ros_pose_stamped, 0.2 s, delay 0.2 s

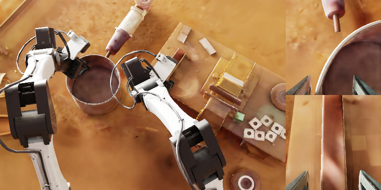R 465 35 141, 61 -24 -76, -38 -93 -2, 58. L 477 319 116, 44 -33 -84, -46 -88 10, 48. Camera 4 6 1226, 34 7 -94, 20 -98 0
right_pose: {position: {x: 0.4648, y: 0.0346, z: 0.1415}, orientation: {x: 0.919, y: -0.184, z: 0.343, w: 0.059}}
right_gripper: {position: 0.0582}
left_pose: {position: {x: 0.4767, y: 0.3185, z: 0.1160}, orientation: {x: 0.934, y: -0.217, z: 0.261, w: 0.115}}
left_gripper: {position: 0.0482}

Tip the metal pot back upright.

right_pose: {position: {x: 0.4640, y: 0.0367, z: 0.1580}, orientation: {x: 0.922, y: -0.182, z: 0.337, w: 0.055}}
right_gripper: {position: 0.0593}
left_pose: {position: {x: 0.4753, y: 0.3276, z: 0.1287}, orientation: {x: 0.940, y: -0.220, z: 0.248, w: 0.087}}
left_gripper: {position: 0.0487}
